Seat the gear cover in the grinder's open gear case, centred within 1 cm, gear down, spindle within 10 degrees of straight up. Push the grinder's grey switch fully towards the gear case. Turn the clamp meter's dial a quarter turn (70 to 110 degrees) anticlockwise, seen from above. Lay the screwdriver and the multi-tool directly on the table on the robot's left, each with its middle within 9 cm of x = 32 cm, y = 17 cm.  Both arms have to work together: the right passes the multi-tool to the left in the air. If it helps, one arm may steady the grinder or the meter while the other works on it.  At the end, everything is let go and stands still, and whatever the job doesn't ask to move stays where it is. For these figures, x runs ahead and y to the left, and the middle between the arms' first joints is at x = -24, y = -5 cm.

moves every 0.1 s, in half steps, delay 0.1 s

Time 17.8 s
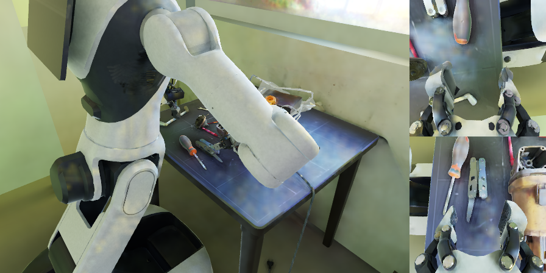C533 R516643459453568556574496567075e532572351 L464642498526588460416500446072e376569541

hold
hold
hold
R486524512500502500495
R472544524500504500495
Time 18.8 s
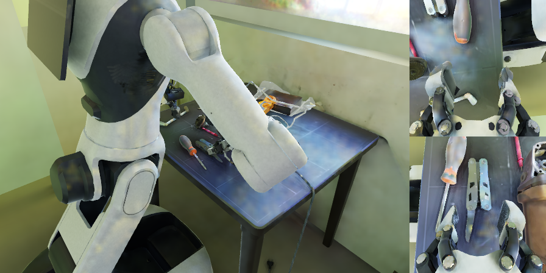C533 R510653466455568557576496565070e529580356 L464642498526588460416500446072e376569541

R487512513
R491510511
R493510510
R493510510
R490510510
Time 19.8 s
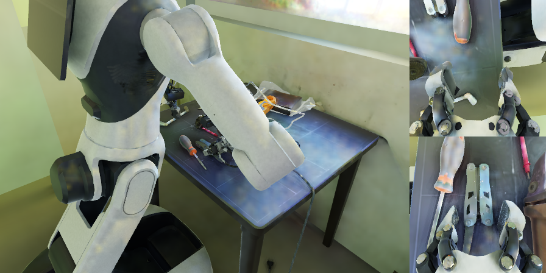C533 R506657470454568557576496565070e530583360 L464642498526588460416500446072e376569541

hold
R500500500500500500460 L500500500500500500486
R500500500500500500460 L500500500500500500486
R500500500500500500460 L500500500500500500491
R500500500500500500460
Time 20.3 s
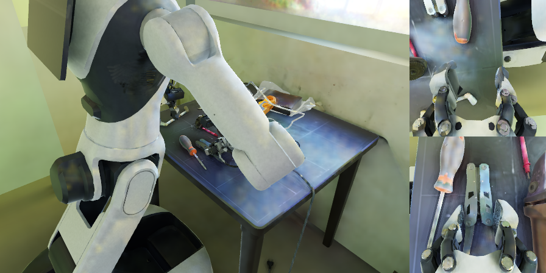C533 R506657470454568557576496565051e530583360 L464642498526588460416500446059e376569541

R500500500500500500460
R500500500500500500460
hold
R500484500
R500470500
R499444504
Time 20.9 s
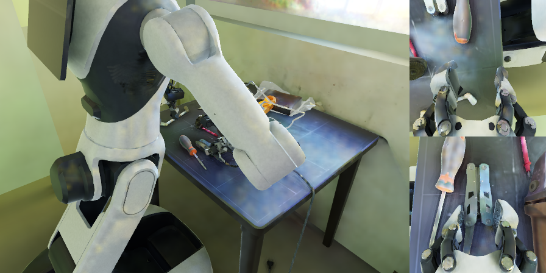C533 R506655469454569556576497565051e531582359 L464642498526588460416500446058e376569541

R499428504
R501430506
R502432504 L525500484500504500500e529522502
R504428505 L548500466500508500500e555548497
R504422508 L564498456500510497500
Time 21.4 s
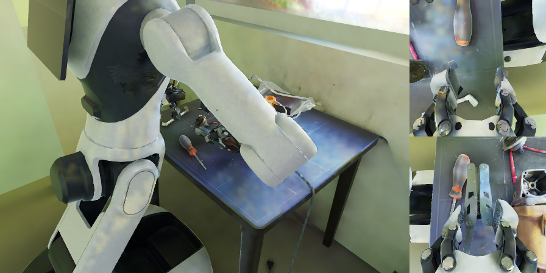C533 R507638469454569556576497565051e534576357 L468642495524588460415500448058e381573540

R523434515 L560508455501508498500
R545446524503498500490 L558516454500508500500
R546462522 L544514463498506499500
R549476528504498498490 L528526473e535518494
R555484530503494500490 L514544478e526512495
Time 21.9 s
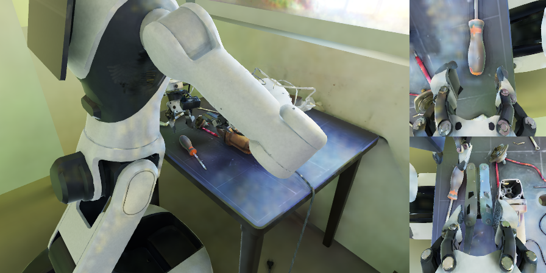C533 R515627473453568556575497567051e538573359 L480646486523588459412501452058e394585536

R564484534e525500537 L511546479
R545484527e522492527 L508530483
R533488520 L504518488
R529490517502496501490 L503516490
R529490517 L501514488
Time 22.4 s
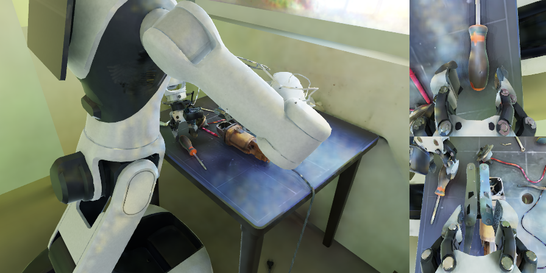C533 R527625478452568555573497568051e542573365 L482654483523588459412501452058e398587535

R525492517 L501510488e512498507
R517492513e516486515 L502508491e513496510
R514494511e517482513 L501506498
R515494507501498498490 L501506498
R512494507 L502506497
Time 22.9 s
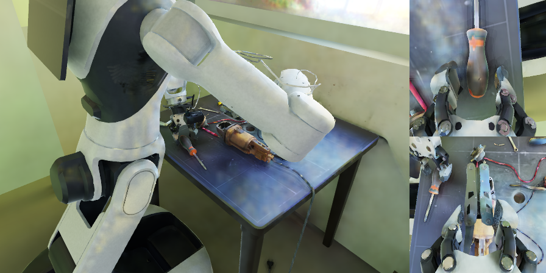C533 R532624481452568555573496568051e545571368 L482657482523588459412501452058e399587535

R511494509 L502506494
R510494510 L502504494
R507494508e513484510 L500502493
R501494506e512482507 L502500494
L501500496e508496506
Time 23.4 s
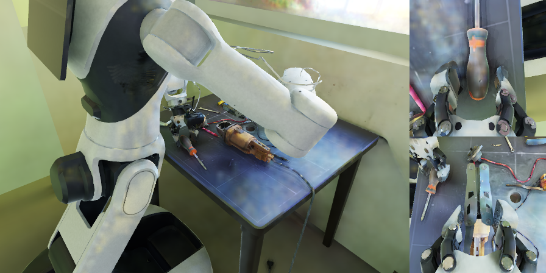C533 R534623482451568555573496569051e546570370 L483658482523588459412501452058e400587535

L501500496e507496508
hold
hold
hold
L500500500500500500460
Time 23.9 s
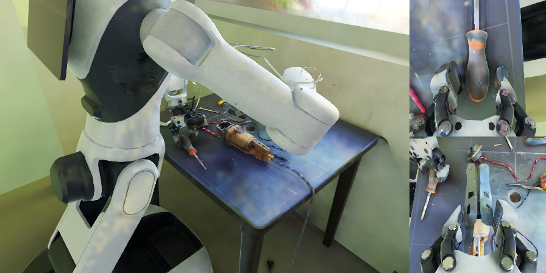C533 R534623482452568555573496569051e547569370 L483658481523588459412501452058e400587536

L500500500500500500460
L500500500500500500460
L500500500500500500462
L500500500500500500462
L500500500500500500462
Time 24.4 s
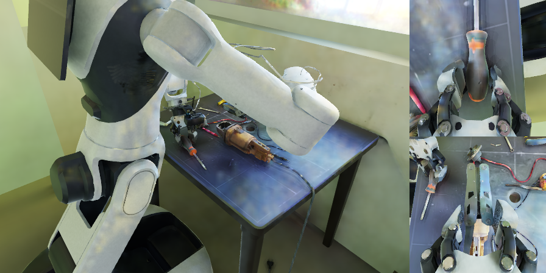C533 R534623482452568555573496569051e547569370 L483658481523588459412501453038e400586537

L500484500
L500468500
L503432500
L504406501
L514408508500496497490
L518420516501490496490
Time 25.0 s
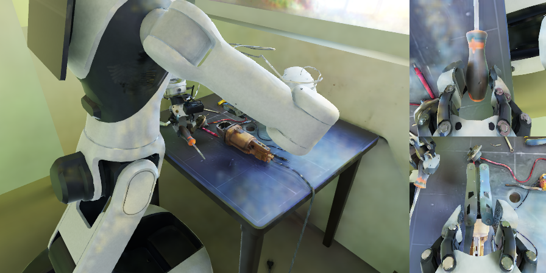C533 R534623482452568555573496569051e547569370 L483642481522588459413499451038e400584539

L524454531502478497490
L531482542501466498490
L530498546500462500490
L529500547500462500490
L531500549500462500490
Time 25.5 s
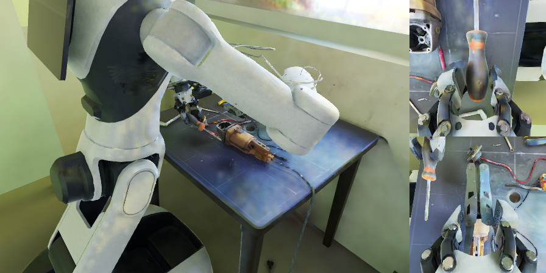C533 R534623482452568555573496569051e547569370 L489636492534588468431500428038e399582541

L532502547500462500490
L532502547500464500490e502498501
L532500544500464500490e504500501
L532498547501462498490
L532500547501462498490
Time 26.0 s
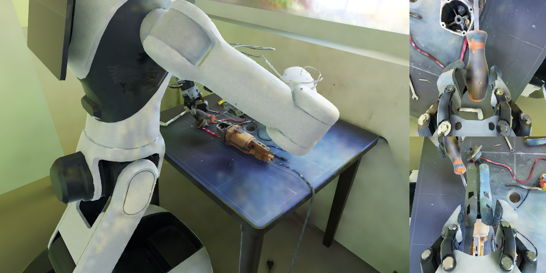C533 R534623482452568555573496569051e547569370 L496636504543588482461501408038e399583540

L532502544500464500490
L532500544500464500490
L532500544498462499490
L532500544498462499490
L532500544500462500490e527506498
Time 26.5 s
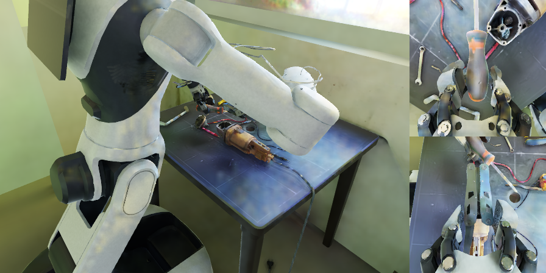C533 R534623482452568555573496569051e547569370 L503637515547588498495500400038e403586538

L534500544500464500490e532504502
L533498546500464500490
L533500546500462500490
L534498544498462499490
L534498544498464499490
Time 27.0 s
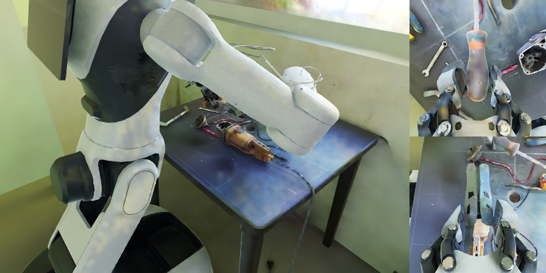C533 R534623482452568555573496569051e547569370 L510637526544589514530500405038e411588536

L533498546500464500490e543498500
L533498546500462500490e546496500
L536498545501464498490
L534500544500464500490
L533500546500462500490
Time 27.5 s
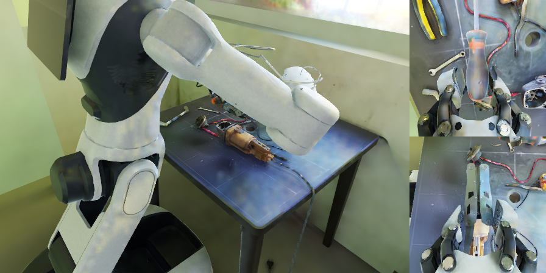C533 R534623482452568555573496569051e547569370 L518638538536589529561501421038e422588534

L536498545500462500490
L533500543498464499490
L533500543500462497490e553506467
L526520535500470500490e544516453
L519544517497480500490
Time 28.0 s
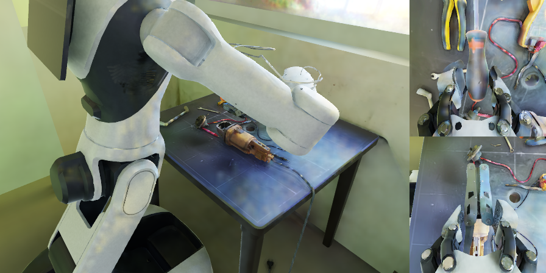C533 R534623482452568555573496569051e547569370 L526639548526588540584500445038e433589528

L508556506497490500490
L502552497
L499544494e504522452
L499536494e505522451
L499530489
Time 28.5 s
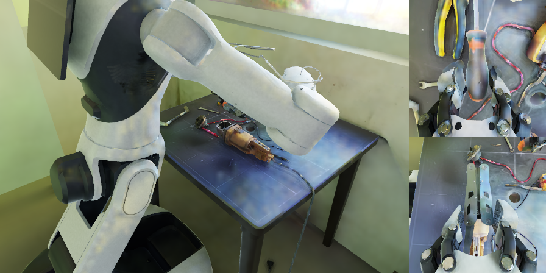C533 R534623482452568555573496569050e547569370 L527651550524588541586500449038e437593519

L499522494
L502518497
L501516496e507510468
L501514496e506512462
L501518488
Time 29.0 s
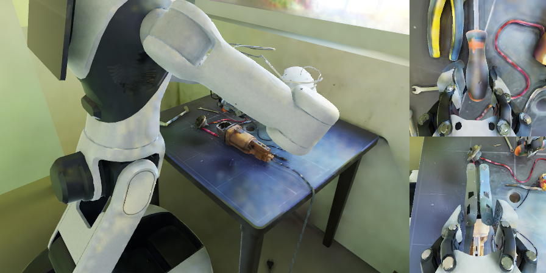C533 R534623482452568555573496569050e547569370 L527655550524588541586500449038e438595513

L502518494
L502510497
L501504496
L502500497e503504482
L502500497e503504482
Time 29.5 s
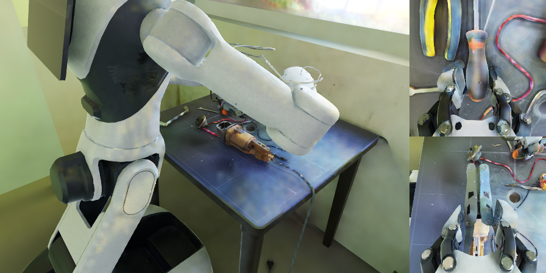C533 R534623482452568555573496569050e547569370 L527657550524588541586501449038e438596511

L502502491
L502502494
hold
hold
hold
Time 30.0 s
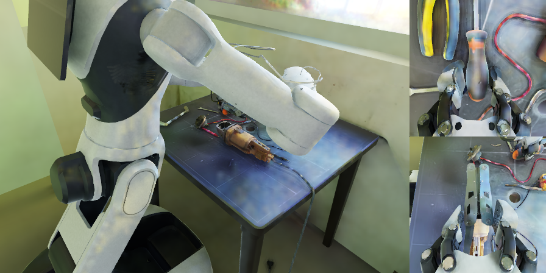C533 R534623482452568555573496569050e547569370 L527657549524588540586500449038e439596509

hold
hold
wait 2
L498500499500500500526
L498500499500500500526
L500500500500500500522
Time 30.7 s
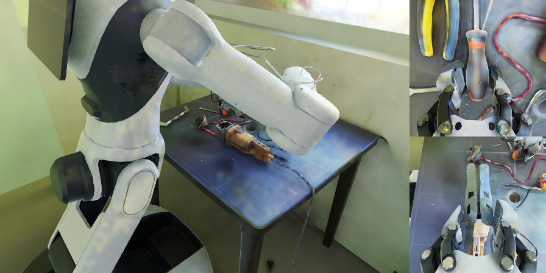C533 R534623482452568555573496569050e547569370 L527658549524588540586500449058e439596509

L502498501500500500506
hold
hold
hold
L497454498
L493410492
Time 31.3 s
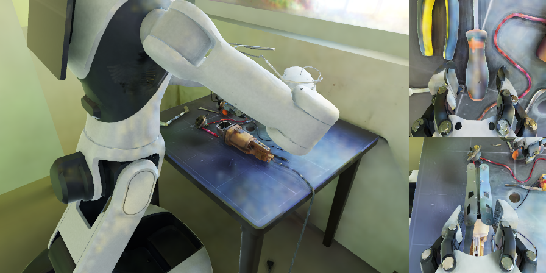C533 R534623482452568555573496569050e547569370 L526655548522589539586501449063e438597509

L502402491504508495500
L501420483503518492500e480510497
L495450474502528491500e464518485
L492474461499532489500
L488482463500534490500
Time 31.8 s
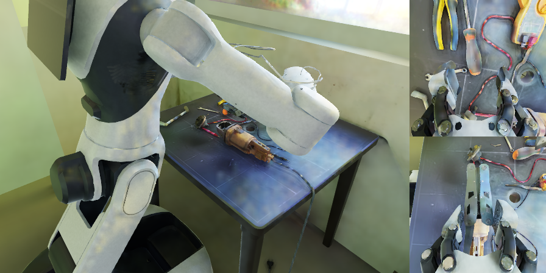C533 R534623482452568555573496569050e547569370 L525638543535587535575496434063e431598511

L490480464502536491500
L491480466503536490500
L490480464501536488500
L488480463500534490500
L490478467502534491500e457494530
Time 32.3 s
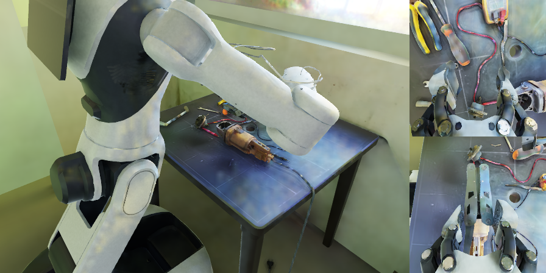C533 R534623482452568555573496569050e547569370 L523633534552583520548491413063e419600513

L491478466503536490500e459490534
L490478467503536490500
L490480464500536490500
L490480467501534488500
L490480467503534490500
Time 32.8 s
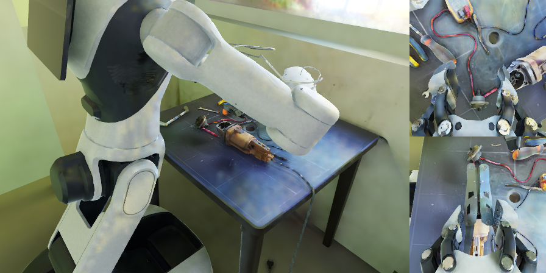C533 R534623482452568555573496569050e547569370 L521628525564577500515488402063e411598519

L490480464502536491500e476484532
L491478466502536491500e479482534
L492478468503536490500
L492478464501536488500
L491480466500534490500
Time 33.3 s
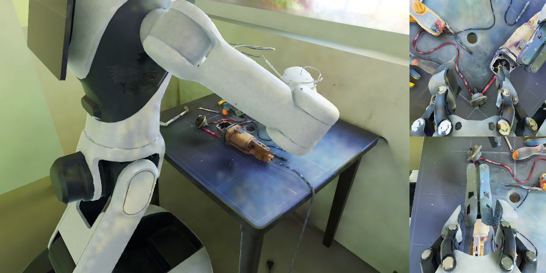C533 R534623482452568555573496569050e547569370 L520623516567571478480489403063e406595525

L491478466502534491500
L492478464503536490500
L492478464501536488500
L491480466500534490500
L493482467502534491500
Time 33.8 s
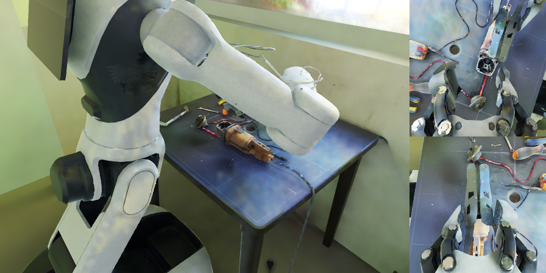C533 R534623482452568555573496569050e547569370 L518617507562565457448493415063e406593529

L493484467502536491500
L500494467500530493500
L506504469500524493500
L516516467501514496500
L519522472e519496505
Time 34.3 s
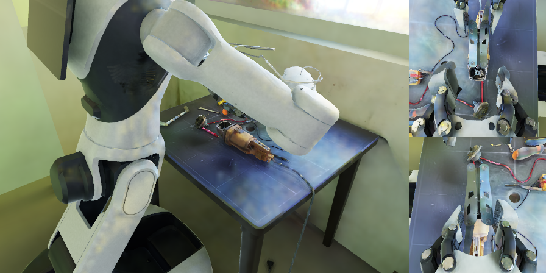C533 R534623482452568555573496569050e547569370 L520617499554562444429498430063e410591532

L515518474e513492510
L510518487
L510516490
L511512489
L509510489
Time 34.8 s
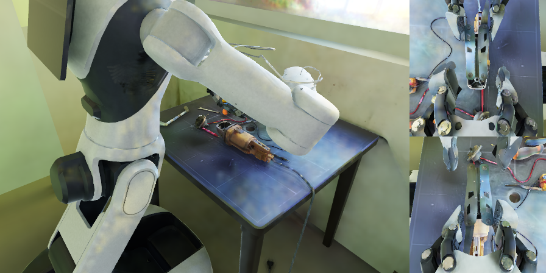C533 R534623482452568555573496569050e547569370 L523621494554562443429498430063e413591532

L507510490e506492512
L507510490e506488515
L505512496
L504508498
L504504498
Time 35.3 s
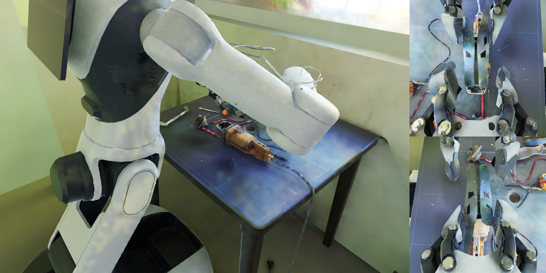C533 R534623482452568555573496569050e547569370 L524624493554562443429498430063e415591533

hold
hold
hold
hold
L501498498497500500460
L500500500499500502460
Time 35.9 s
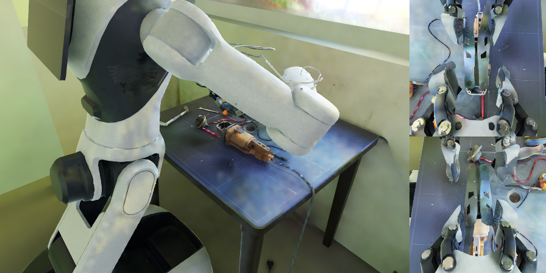C533 R534623482452568555573496569050e547569370 L525624492554562443429497430050e415591532

L500500500500500500460
L498500499500500500460
L498500499500500500460
L498500499500500500460
hold
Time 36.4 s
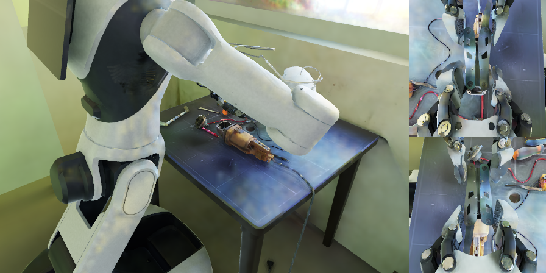C533 R534623482451568555572496569050e547569370 L525624492554562443429497430041e415591532

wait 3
R500502500500498500522
R500502500500498500522
R501500498500500500518
hold
hold
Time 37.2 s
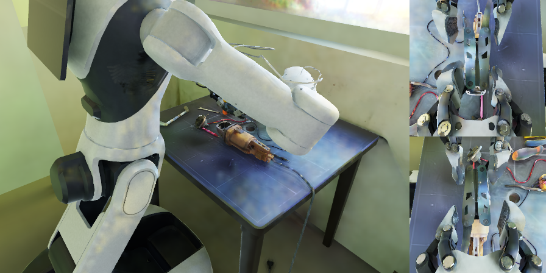C533 R534623482451567556573496569071e547568369 L524624492554562443429497430041e414590533

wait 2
R513486483 L487498527
R527468468 L470500553
R538458466 L465504566
R526476479492514501500 L472508567500482500490
R513496490482526504500 L481512568500466500490e439482514
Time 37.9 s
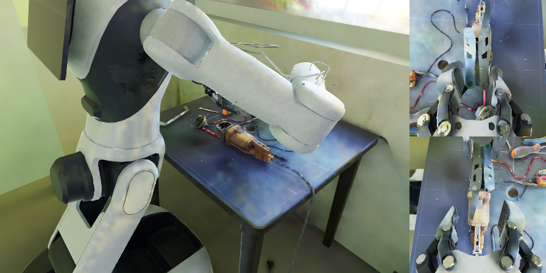C533 R540617477453568556576499565071e547564366 L519624504557562446432498426041e407588536

R499502494488516503500e506476492 L487510540500478500490e460486512
R500506497486518505500e504482495 L487512540502478501490
R501510498482526507500 L487512556502466501490
R496512499480528507500 L482518569500460503490
R494512498480530507500 L483516568499462502490
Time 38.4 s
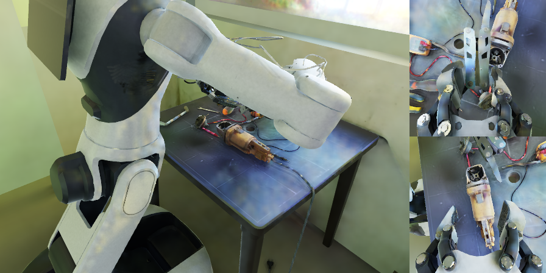C533 R540620476462575554588512545071e548561364 L514627519570563465457498410041e396585536

R494510498480530507500 L483516568502462501490
R495512496480528507500 L485516569502462501490
R496512499481528508500 L485516566500462500490
R493512502481530508500 L484516571502460501490
R493512502480528507500 L482516569502462501490
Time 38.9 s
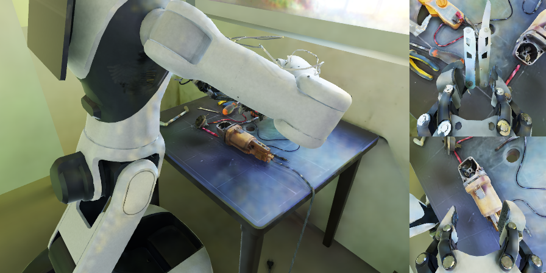C533 R541624475472583549596524514071e548561364 L510631536577564492491498400041e388585533

R492510501480528507500 L483514568500462500490
R493510502481530508500 L485516569500462500490
R492510501481528508500 L486516567500462500490
R494512501480528510500 L485516569502460501490
R493510502481528508500 L485516569502460501490
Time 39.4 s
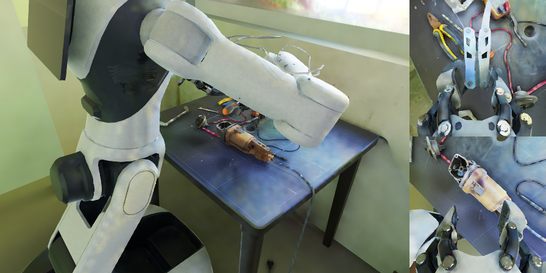C533 R540627474478589539593531482071e549563369 L505634554574564520527500404041e386587529

R496512502480530507500 L483518568499462502490
R493512502480530507500 L484518571499460502490
R495512504481528508500 L484518571502460501490
R496512502481528508500 L486516567502462501490
R497512500480530507500e501522531 L488528559500466500490
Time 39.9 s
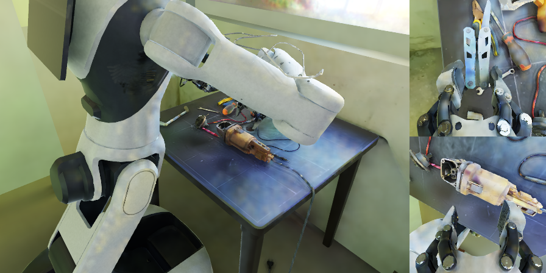C533 R539631473481594527581530450071e550566375 L501639570561565545559501419041e389592525

R496512502478530509500e500520533 L492538550500470500490
R495510504484524508500 L495550526500484500490
R498506503488518506500 L498550509
R496506502491514506500 L497548500
R498506503493512502500 L498540499
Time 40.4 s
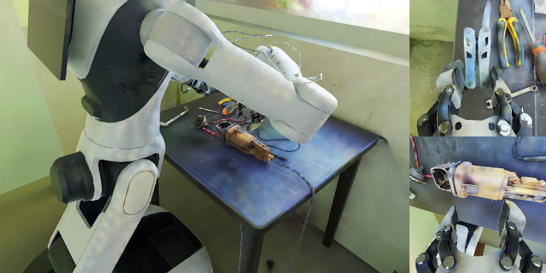C533 R539633473480597517567526430071e551569381 L500649576556564553569501427041e394595522

R499504502494508501500 L500526497
L501520498
L501518498
L501518498
L501516498
